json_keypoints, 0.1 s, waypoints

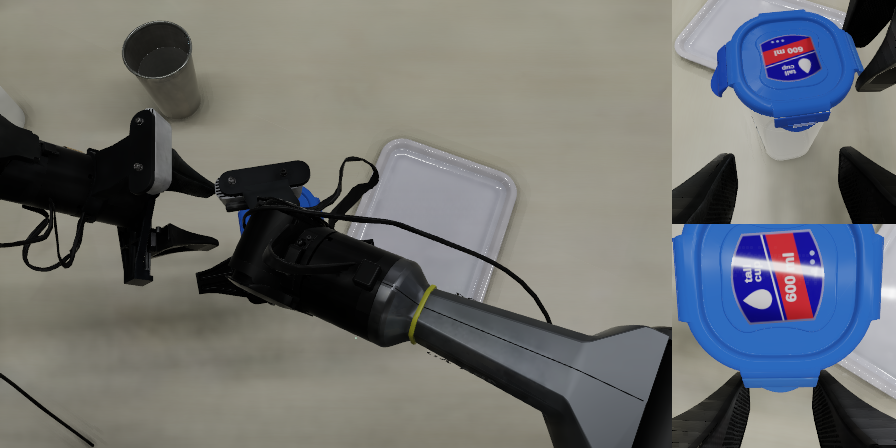R 224 46 165, 22 5 -97, 21 -98 0, 33. L 275 139 182, 7 -70 -71, -99 -11 2, 54. Camera 46 -7 782, 35 1 -94, 3 -100 0
{"right": {"points": [197.2, 39.8, 282.3, 218.2, 71.7, 165.5, 229.0, 20.1, 165.2]}, "left": {"points": [267.3, 222.3, 267.5, 238.9, 134.3, 182.5, 312.1, 142.7, 181.3]}}

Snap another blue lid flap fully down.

{"right": {"points": [196.2, 45.7, 282.2, 224.7, 71.6, 166.2, 230.2, 25.4, 166.6]}, "left": {"points": [266.4, 221.7, 267.5, 238.2, 133.2, 182.9, 311.8, 141.8, 181.9]}}
